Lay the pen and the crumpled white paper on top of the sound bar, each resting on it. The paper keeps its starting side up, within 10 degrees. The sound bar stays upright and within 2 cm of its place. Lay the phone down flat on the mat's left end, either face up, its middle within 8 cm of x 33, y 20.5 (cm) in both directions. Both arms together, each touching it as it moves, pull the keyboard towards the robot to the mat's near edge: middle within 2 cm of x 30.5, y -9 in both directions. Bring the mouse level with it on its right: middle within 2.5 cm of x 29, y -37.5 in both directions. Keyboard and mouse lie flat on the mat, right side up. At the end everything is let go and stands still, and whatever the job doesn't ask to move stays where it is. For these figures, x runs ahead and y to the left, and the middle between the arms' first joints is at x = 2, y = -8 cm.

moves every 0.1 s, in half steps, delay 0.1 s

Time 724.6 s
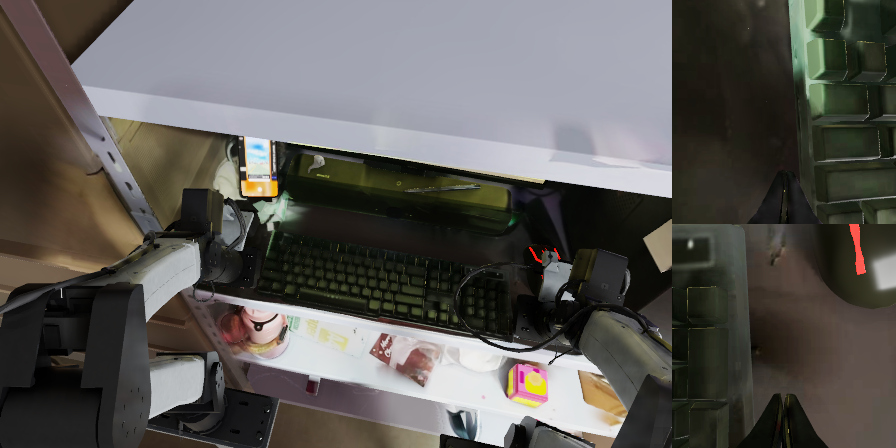C554 R585673326505589544598505481010 L464671351524587542597482482000

R523442540489492484509 L502422551524492505520
R533456552488490482523 L500440569534484507540
R539480551484492483517 L498452590545478509530
R543500548482492483524 L495452613557474511540
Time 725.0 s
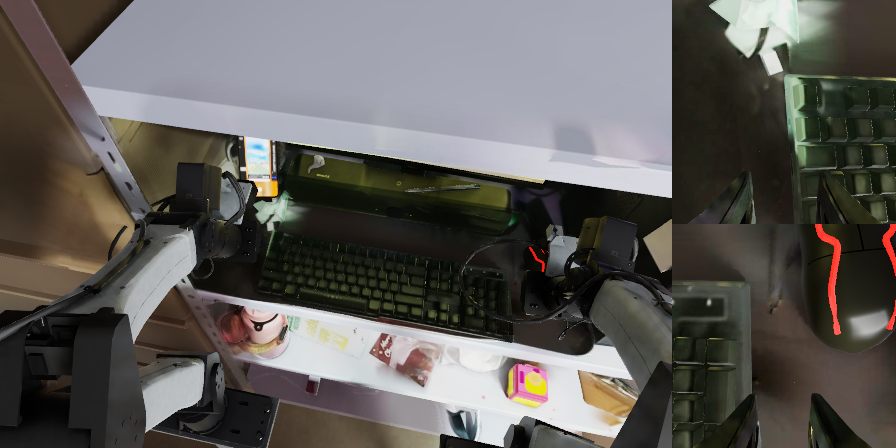C554 R589665335508590542599499485035 L464659361521580556598488482047

R546502556482492483516 L494448630564472511531
R547496560489492484521 L489456633566472511536
R548496562490492484514 L485456634567470509521
R542496553491494486517 L483458626565472507509
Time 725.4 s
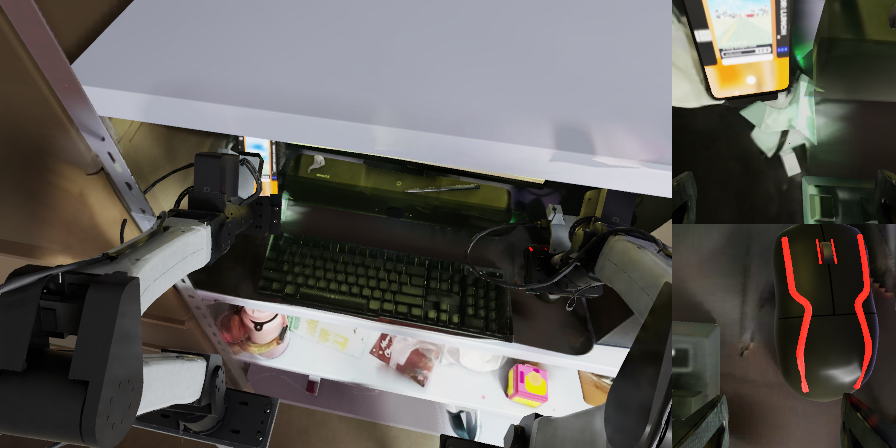C554 R594665344511592537599492490063 L465655379510563577599497489095

R538500547489494486510 L485456615564476505500
R532500536491496488511 L486456599558480504500
R526502529492496489506 L487454584552482504500
R521502520492498491505 L491454563543486501500
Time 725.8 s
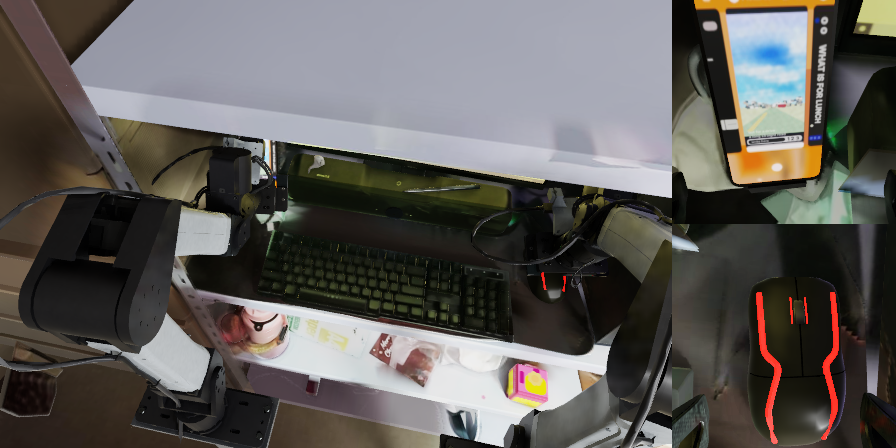C554 R599665351514593534599487493078 L463655395501545589600503498095

R518502517492498493500 L496452550537490502500
R512502510495500495500 L499456533529492500500
R509504506495500495500 L500468520520494500500
R507504505 L500478512515496501500
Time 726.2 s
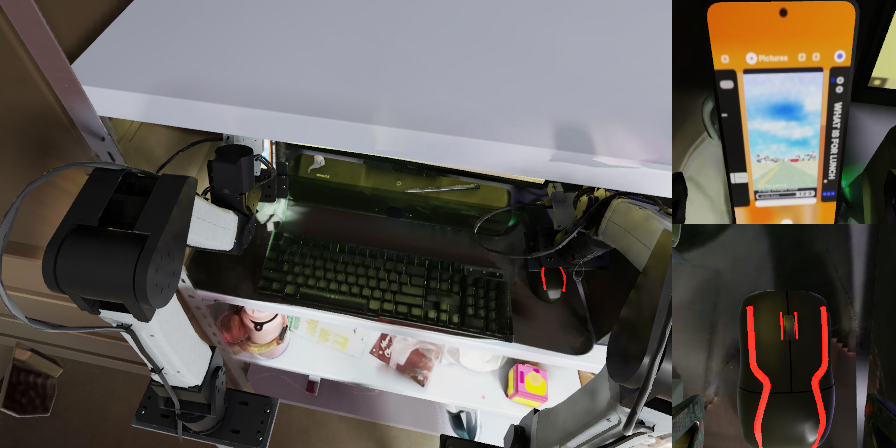C554 R600664352515593534599486494079 L462651399499536593600503500095

R509504506 L500486508510496500500
R509504506 L502492508508496500500
R509504506 L501494506506496501500
R508502507 L501494506506496501500
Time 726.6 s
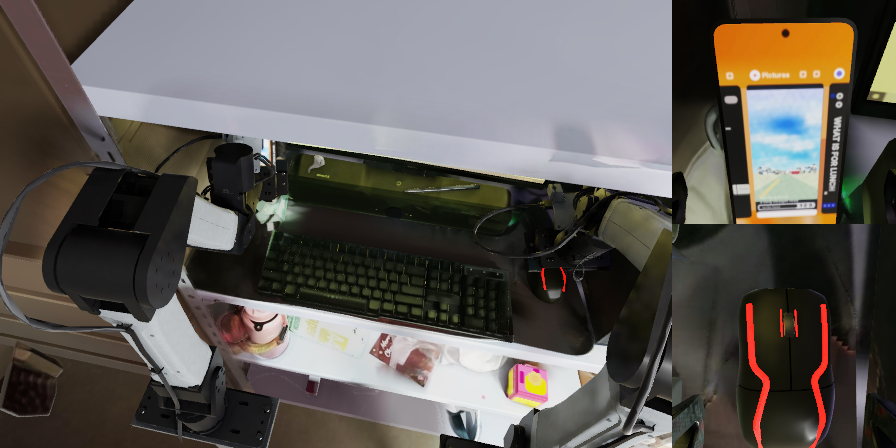C554 R600665352515593533599486494079 L462650399498535594600503501095

R508502507 L501494506506496501500
R508502507 L501494506506496501500
R508502509 L501494506506496501500
R510502508 L501494506506496501500
R508502507 L501494506506498501500
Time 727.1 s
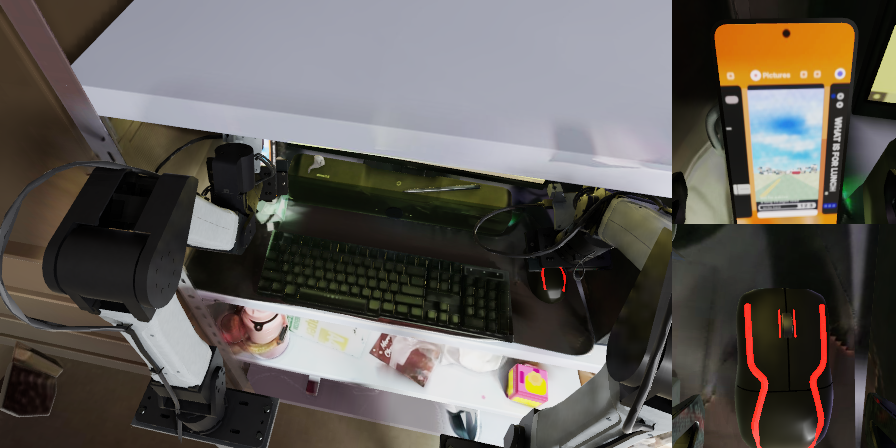C554 R600665352516593533599486494079 L462650399498535594600503501095

R507502503 L501494506506498501500
R505502503 L501494506506498501500
R505502503 L501494506506498501500
R505502503 L501494506506498501500
R505502503 L501494506506498499500
R505502503 L501494506506498499500
R503502504 L501494506506498499500
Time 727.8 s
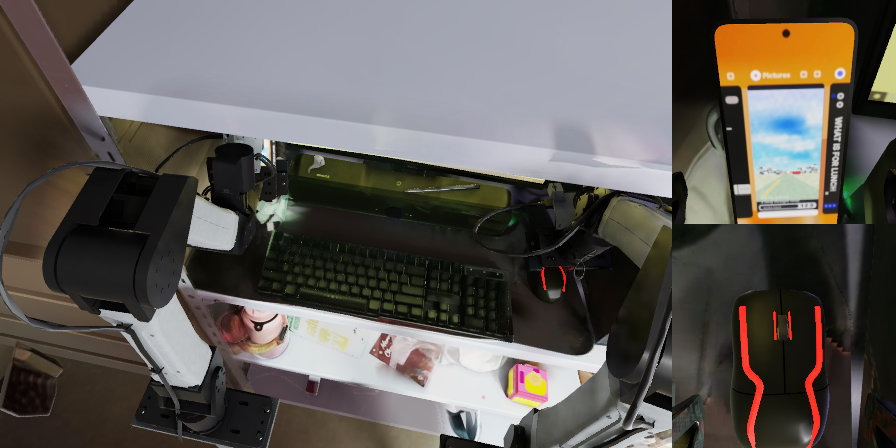C554 R601665352516593532599485494079 L462650399498535594600503501095

L503494505506498499500
L503494505506498499500
L501496506506498499500
L501496506
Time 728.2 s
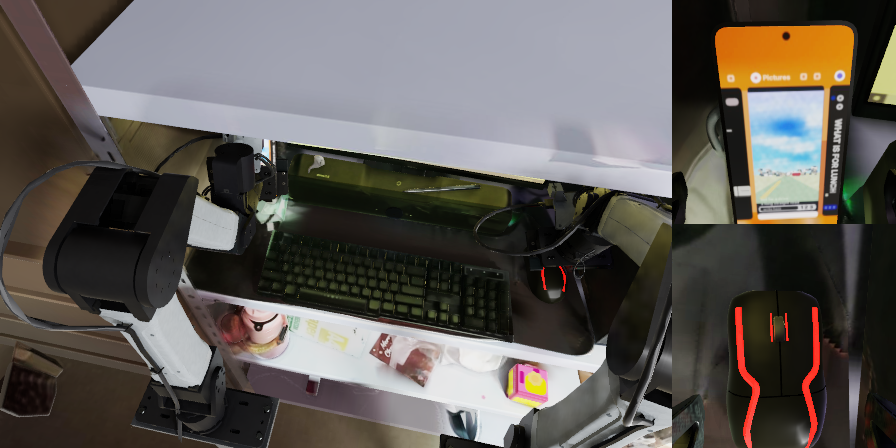C554 R601665352517593531599484494079 L462650399498534594600503501095

L501496504
L501496504
L501496504
L501496504
L501496504
L501498504
L501498504
L501498504
L501498504
L501498504
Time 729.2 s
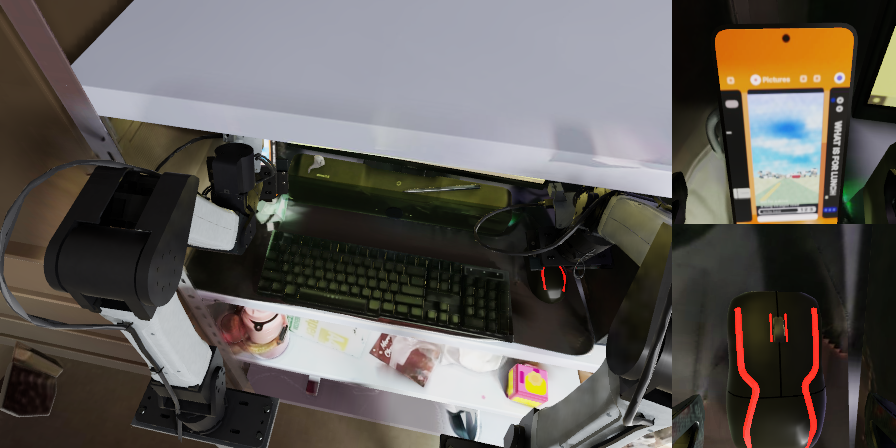C554 R601665352517593532599484494079 L462650400498533594600503501095

hold
L500496502
hold
hold
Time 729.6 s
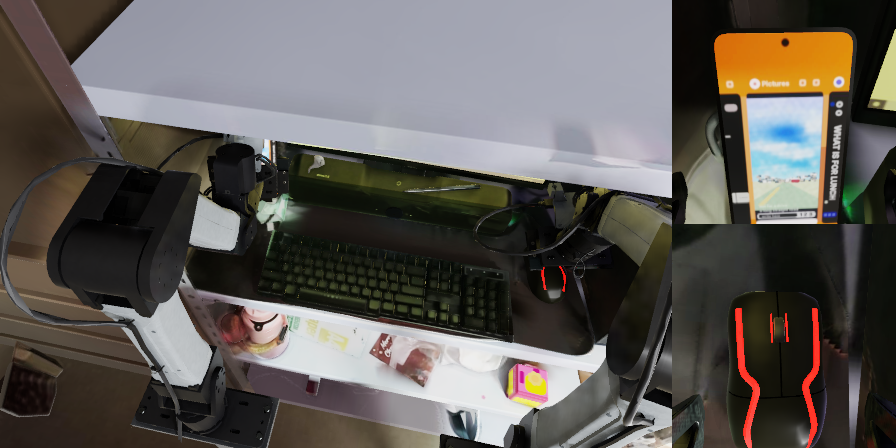C554 R601665352517593532599484494079 L462649400497532595600503502095

hold
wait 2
R502512498 L500504512
R502524498 L499506527
R503534495 L499510537
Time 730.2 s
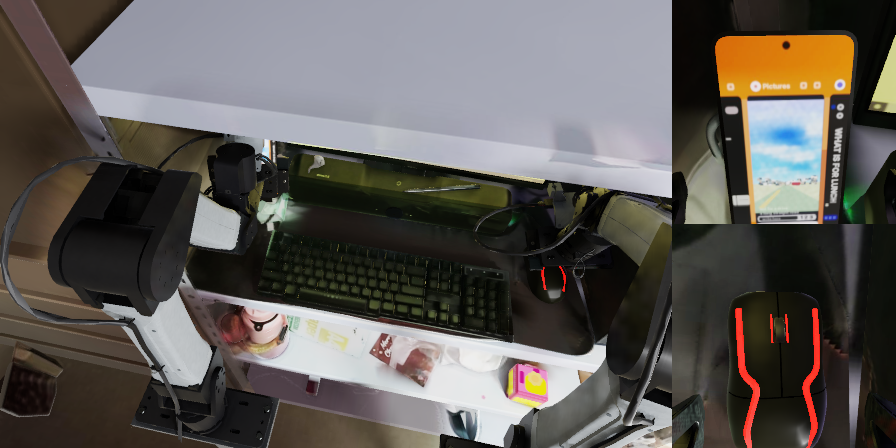C554 R601666353517593532599484494079 L463650403497532595600503502095

R502540489500502502500 L499510535
R501540487 L500508529
R502534489 L501508522
R503528493 L498506521
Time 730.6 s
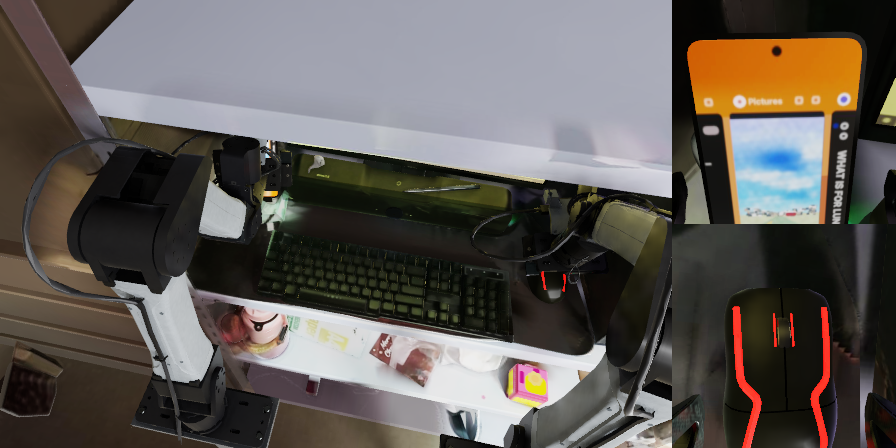C554 R601670352517593532599484494079 L463652407497532595600503502095

R502522491 L497504515
R502522489 L497504515
R501524487 L495504515
R501528487 L493506518
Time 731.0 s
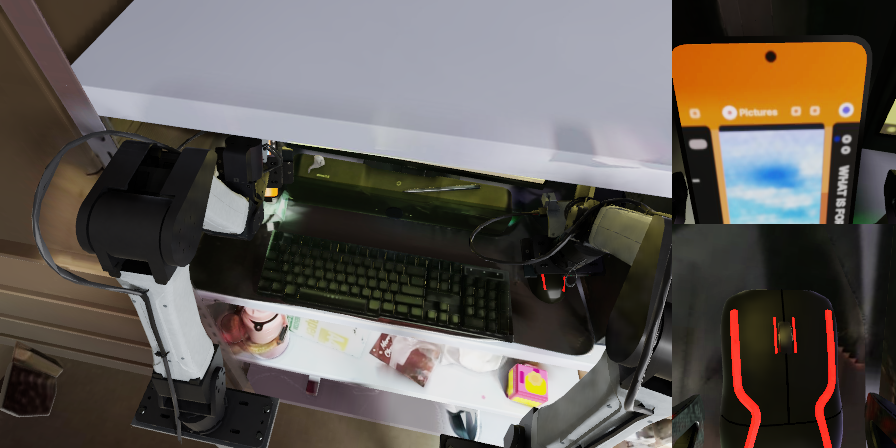C554 R601672353517593533598484494079 L464652409497532595600503502095

R501524487 L494506511
R501518487 L495504505
R501512487 L496502503
R501512487 L496502501
